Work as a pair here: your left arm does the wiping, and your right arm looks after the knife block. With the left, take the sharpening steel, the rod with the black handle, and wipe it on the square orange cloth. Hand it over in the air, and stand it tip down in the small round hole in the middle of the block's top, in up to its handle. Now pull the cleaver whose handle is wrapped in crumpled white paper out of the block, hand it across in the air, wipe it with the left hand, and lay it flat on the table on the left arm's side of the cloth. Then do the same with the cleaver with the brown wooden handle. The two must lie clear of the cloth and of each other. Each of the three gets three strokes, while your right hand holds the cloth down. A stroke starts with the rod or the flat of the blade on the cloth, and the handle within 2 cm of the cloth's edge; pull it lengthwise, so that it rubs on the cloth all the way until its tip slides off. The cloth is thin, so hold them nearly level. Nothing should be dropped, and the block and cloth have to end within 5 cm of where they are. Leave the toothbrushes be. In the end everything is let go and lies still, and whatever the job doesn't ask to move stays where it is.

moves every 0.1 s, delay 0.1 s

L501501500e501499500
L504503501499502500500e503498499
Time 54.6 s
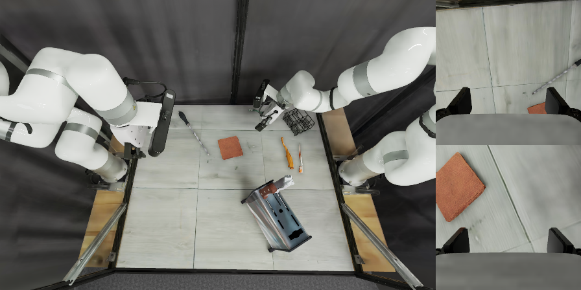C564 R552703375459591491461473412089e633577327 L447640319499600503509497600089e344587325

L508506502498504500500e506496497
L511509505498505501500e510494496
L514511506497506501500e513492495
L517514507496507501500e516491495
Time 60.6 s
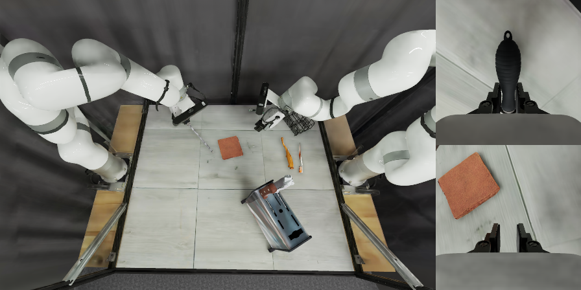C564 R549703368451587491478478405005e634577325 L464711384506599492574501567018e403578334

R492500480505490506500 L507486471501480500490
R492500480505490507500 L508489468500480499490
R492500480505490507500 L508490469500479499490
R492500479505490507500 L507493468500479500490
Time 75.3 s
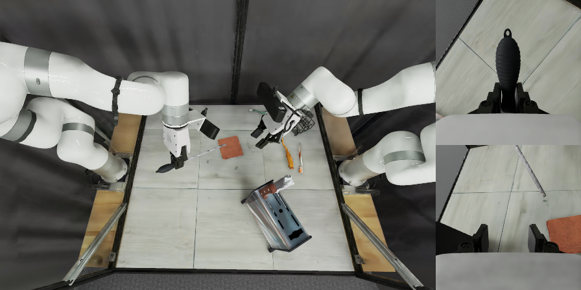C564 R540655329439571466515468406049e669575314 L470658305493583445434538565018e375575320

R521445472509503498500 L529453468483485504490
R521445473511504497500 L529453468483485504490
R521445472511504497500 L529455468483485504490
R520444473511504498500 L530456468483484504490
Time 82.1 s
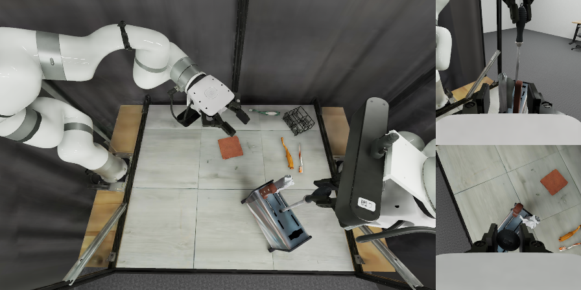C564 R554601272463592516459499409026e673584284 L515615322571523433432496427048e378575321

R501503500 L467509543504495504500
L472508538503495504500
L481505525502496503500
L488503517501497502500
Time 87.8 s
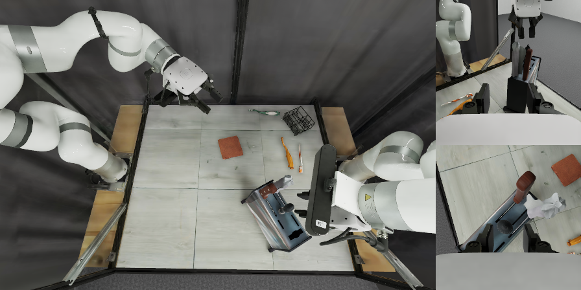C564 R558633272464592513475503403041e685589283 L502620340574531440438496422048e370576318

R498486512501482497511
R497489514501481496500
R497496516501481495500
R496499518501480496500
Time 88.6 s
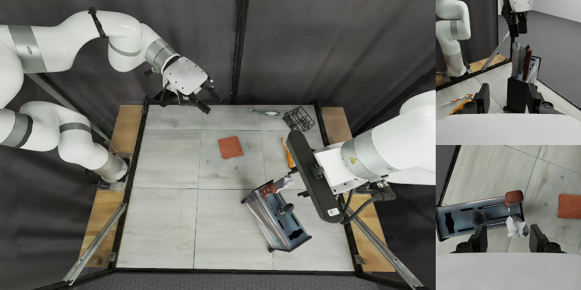C564 R555630286473596498536508407052e680581297 L502620340574531440438496422048e370576318

R498502511500490498500
R499502507500494499500
R500501503500497499500
hold
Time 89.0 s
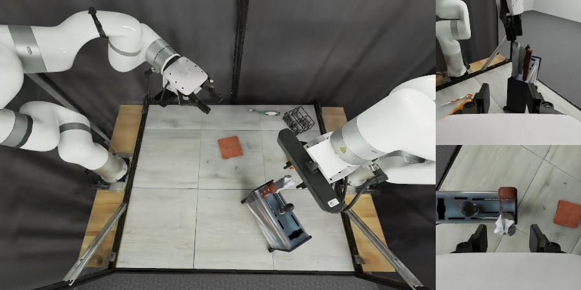C564 R555631290475597496546508412052e677579300 L502620340574531440438496422048e370576318

hold
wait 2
R499505500
R498509499
R498519499
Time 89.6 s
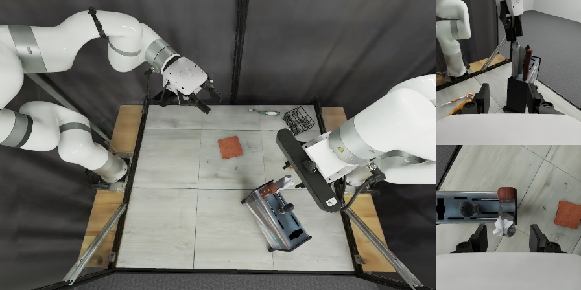C564 R554632290475597495547508412052e677579300 L502620340574531440438496422048e370576318

R497525499
R498530499
R498531498
R499528499
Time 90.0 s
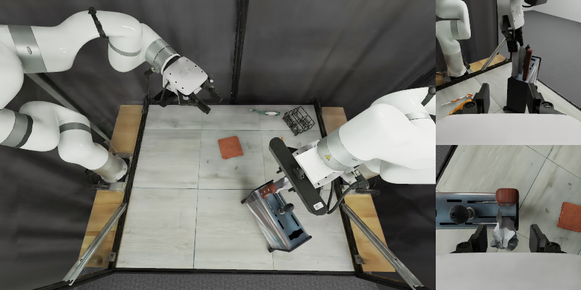C564 R552643289474597495547508412052e675578300 L502620340574531440438496422048e370576318

R499523499
R499513499500500499460
R501507500500500499460
R500502501500500500460
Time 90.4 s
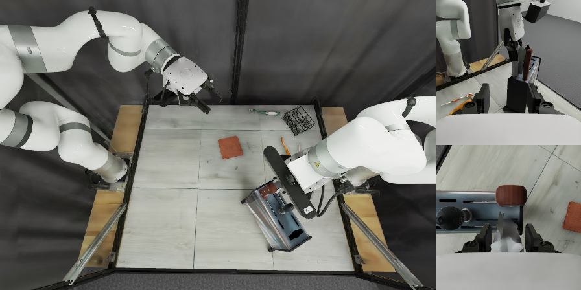C564 R552649289475597495547508412028e674578301 L502620340573531440438496422048e370576318

R500501501500500500474
R500501501500500500473
R500501501501500500473
hold
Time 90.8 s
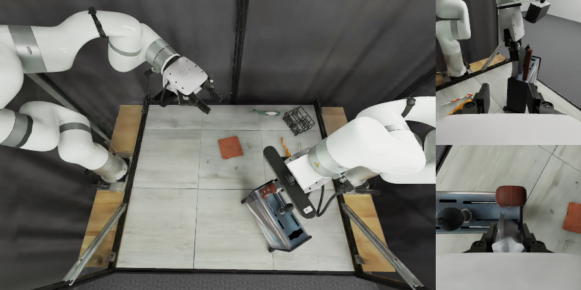C564 R552649288475597495547508412028e674578301 L502620340573531440438496422048e370576318

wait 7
R501499501
R501496500
R501487499
R500479499
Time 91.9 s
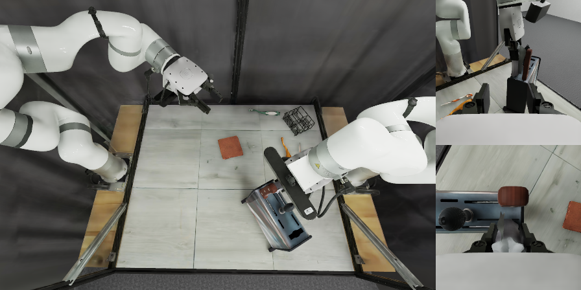C564 R553648288477597496547508412027e674578301 L502620340573531440438496422048e370576318

R499469498
R499463497
R498456497
R498454497
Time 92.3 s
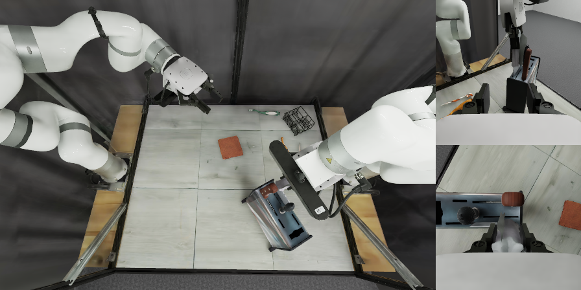C564 R554634287477597496547508412027e674578301 L502620340573531440438496422048e370576318

R498454497
R498454497
R498454498
R498454498
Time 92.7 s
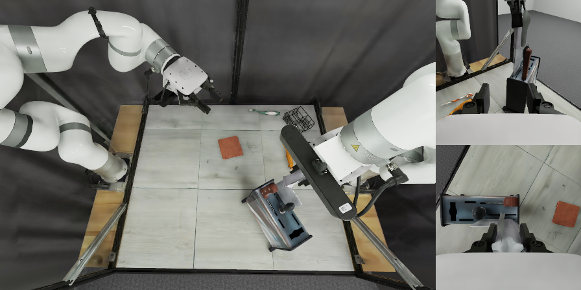C564 R554616286477597496547508412027e672577302 L502620340573531440438496422048e370576318

R496457500
R495459503499501502490
R490469514499502502490
R485476523499503502490
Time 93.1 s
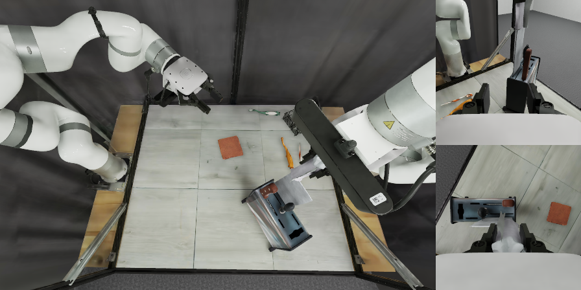C564 R552600288475597496546508412027e666575304 L502620340573531440438496422048e370576318

R480488534499505501490
R476495541499506501490
R477501541499510501490
R478503537499512502490
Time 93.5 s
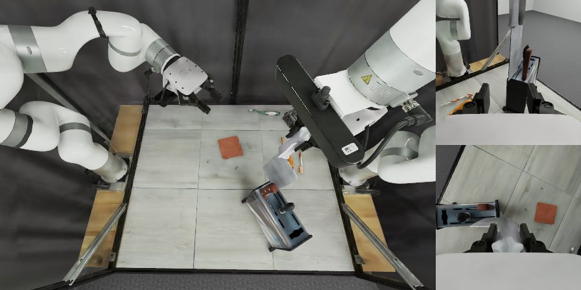C564 R543598304474596498536508407027e660574307 L502620340573531440438496422048e370576318

R482507527498516502490
R484511521498521503490
R487514514498523503490 L501500499
R489516509498525503490 L503501498
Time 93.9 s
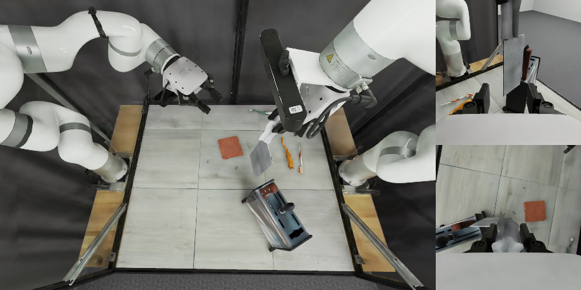C564 R536602313469595503506505400027e657574308 L502620340574531440438496422048e370576318

R489516508498525503490 L508503494
R490516507498525503490 L512505491
R489516508498525503490 L516508485
R489517508498525503490 L520509482
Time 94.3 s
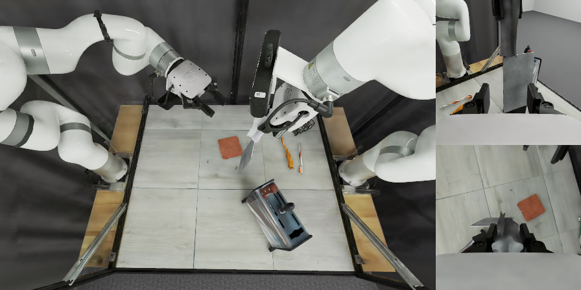C564 R531608317467594513465501406027e656574308 L507621336574531440438496421048e372576319

R490515507498522502490 L519509482
R491513505498518502490 L517508484
R493508504499512502490 L513506489
R496505502500507501490 L508504492
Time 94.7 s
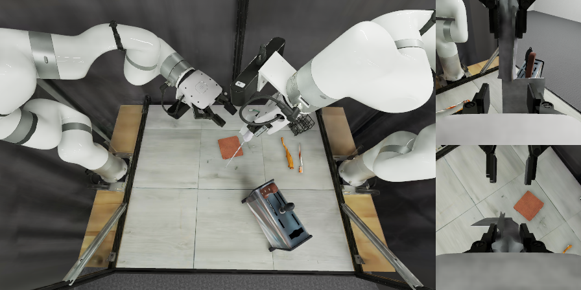C564 R527614320469593520440497420027e653574308 L514624330573531440438496422048e376575320

R498501501500504501490 L504502497
hold
hold
hold
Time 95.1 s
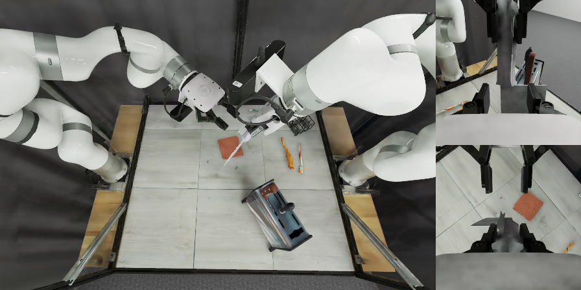C564 R527614320469593521438497422027e652574308 L515625329573531440438496422048e377575321

L503500498
L506501496
L512503490501501500500
L517504486502501501500
L519504482
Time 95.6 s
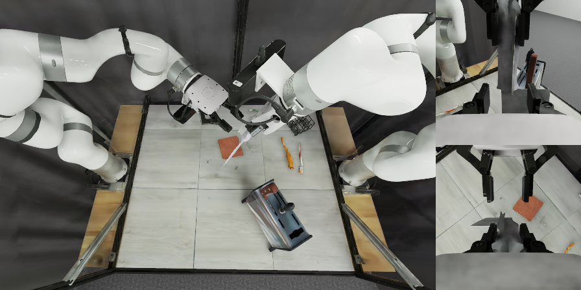C564 R527614320469593521437497422027e652574308 L519626326573532440438497422048e380575321

L520503482501501501500
L517504485
L514502488501501500500
L508501494501501500460
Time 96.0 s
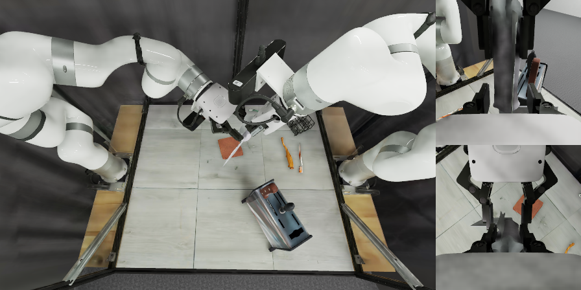C564 R527614320469593521437497422027e652574308 L527627320572534440437497422048e385574322

L503500497500500500460
L501500500500500500464
L500501499500500500473
L500500499500500500473
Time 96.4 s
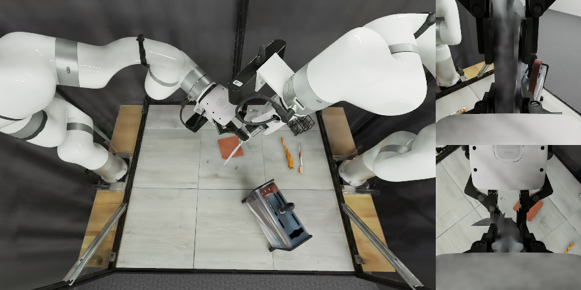C564 R527614320469593521437497422027e652574308 L527627319573534440437497422027e386574322

L499500499500500501473
hold
hold
hold
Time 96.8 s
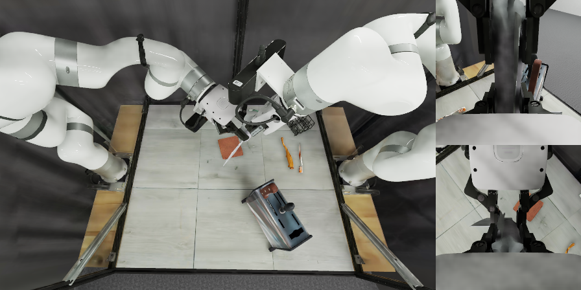C564 R527614320469593521437497422027e652574308 L527627319572534440437497422027e386574322

hold
R500501500500500499523
R500501500500500499523
R500501500500500500519
R500501500500500500506
hold
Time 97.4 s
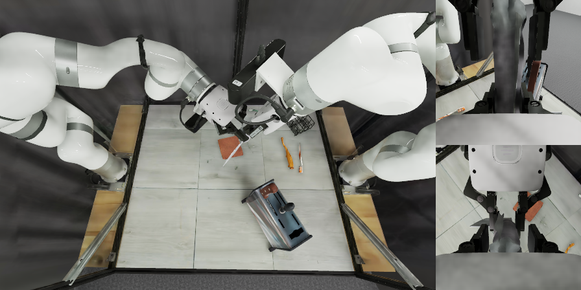C564 R527614320469593521437497422048e652574308 L527628319572535440437497423027e386574322

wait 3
R501501499
R506500494
R512498490
R519498488499498500500 L498500501
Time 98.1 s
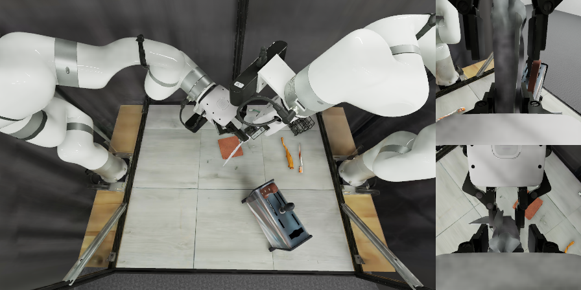C564 R529614318469593521437497422048e655574307 L527627319572534440437497422027e386574322

R524500488498496500500 L496499503501501499490
R525503496497493500500 L492501506504504499490
R524506502495490500500 L488504509506507499490
R523511512493488500460 L485507510510511497490
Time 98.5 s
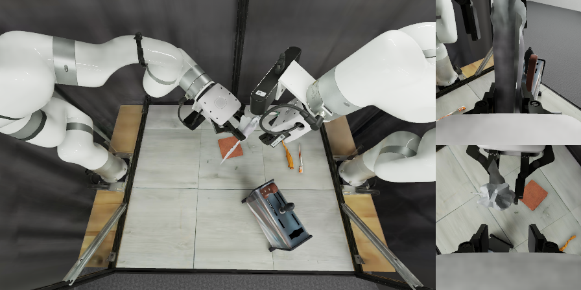C564 R539615315468594511448492415048e664575303 L524628320568537437432502427027e386574323

R520513517491486500460 L482512511514515497490
R519516520491487500463 L482515511516518497490
R517517519492487501482 L483516511517519496490
R513523518494488503500 L482516510517519496490
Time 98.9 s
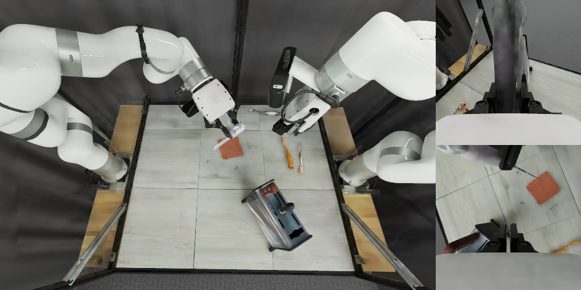C564 R546621321467594491470481407000e671576303 L515635324552550431415522452027e388575324

R509527519496490504500 L482516510517519496490
R507535518498491505500 L483516510517520496490
R503537518499492507500 L482517509517520496490
R503541517499493507500 L482518509517519496490
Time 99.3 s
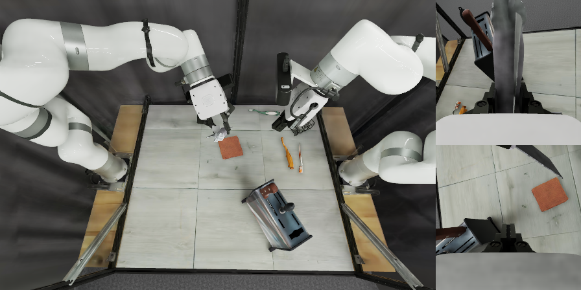C564 R548634329459590483487476404000e675577305 L506643328534567433407536489027e390575325

R502541517499493507500 L482518508517520496490
R503542517499493506500 L481522507517520496490
R502542517499493507500 L481527507517520496490
R502542517499493507500 L479532507517521497490
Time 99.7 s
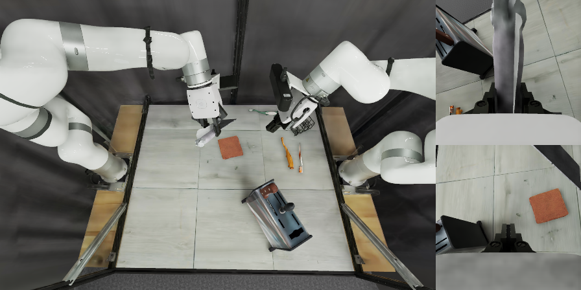C564 R547649336450583478503476403000e674576309 L497653333520582446413540529027e390575325

R503542516499493507500 L478536506517521497490
R502541515499493506500 L478538506516521496490
R501541515499494505500 L477539506516521497490
R499539512501496505500 L477539507517520497490
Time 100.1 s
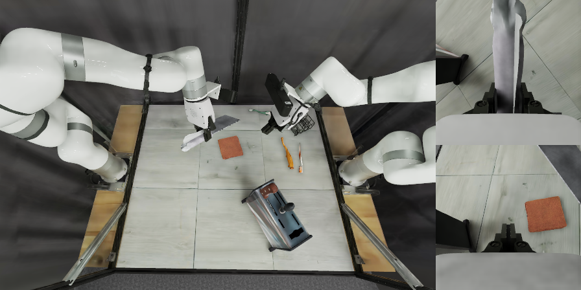C564 R547665343443577471518477404000e667574316 L489668338511593465432532565027e387575323

R499538509503498504500 L477539506516521497490
R497537504504499503500 L475539505516521497490
R496535502504500502500 L475540506516520497490
R496535499505500502500 L477542505514518498490
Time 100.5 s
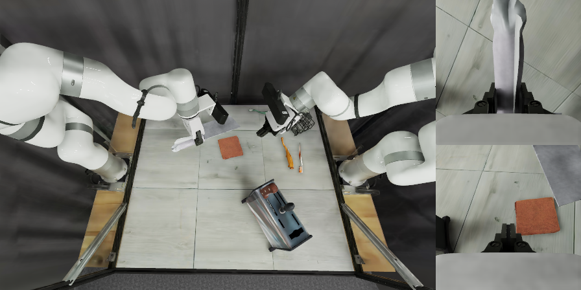C564 R545680346438574475521484403000e656573320 L480684342510599488459515590027e383574321

R495534500506500503500 L478544504513516498490
R495534499506499502500 L481543502509512499490
R494533501505500502500 L484543501506508501490
R495530501504500502500 L489536502504504501490
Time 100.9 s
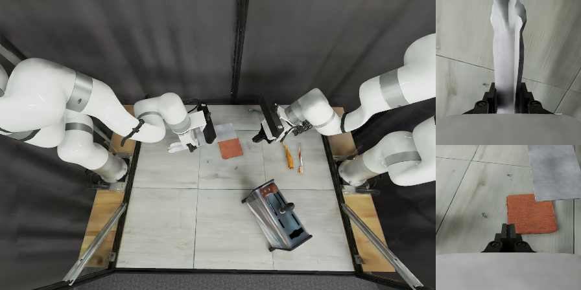C564 R542694347434572482521495402000e643574321 L475701345513599502477501597027e385575321

R496526501504500501500 L491529499502502502490
R497518500503500501500 L495518500
R498512499 L497511499
R499505500 L499505500
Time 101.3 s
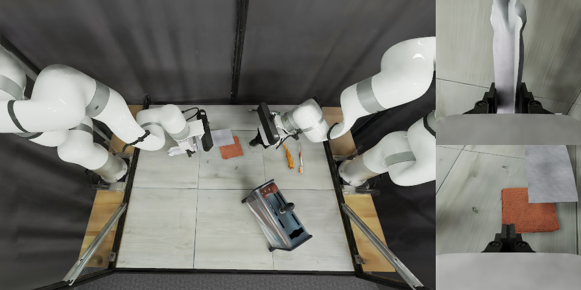C564 R541702347432572485521499402000e635576322 L473709345512599503479499598027e392575323

L499503500
hold
hold
hold
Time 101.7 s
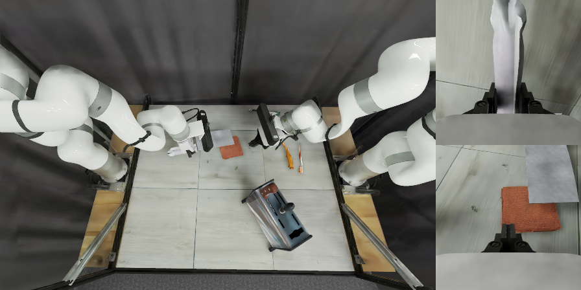C564 R541702347432572485521499402000e633577322 L473710345512599503479499598027e394575324

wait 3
R496503499 L505501501
R493506499501500500500 L511503503
R486512498501500499500 L522506505
R481516497 L531509507499501500490
R478519496501499498500 L536511508
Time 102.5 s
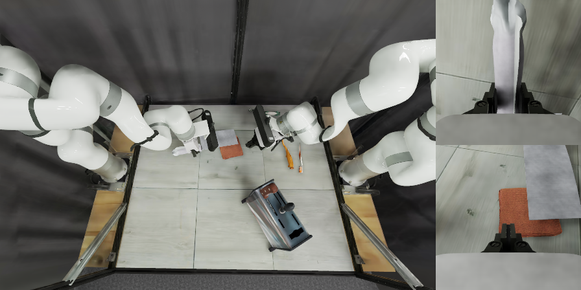C564 R535706346433572486521500402000e627579322 L481712346512599503480500598027e402577326

R477520497 L537511509
R481518497500500498500 L531511508500501501490
R487517498 L524510505
R492514498 L514509502500500501490
